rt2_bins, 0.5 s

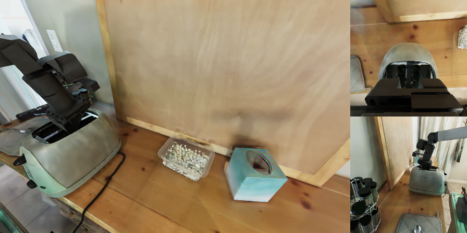R 312 -91 152, 27 1 -96, -1 -100 -2, 10. Camera 157 -526 466, 75 34 -57, 44 -89 5

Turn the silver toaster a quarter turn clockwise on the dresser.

0 128 127 128 128 129 128 255
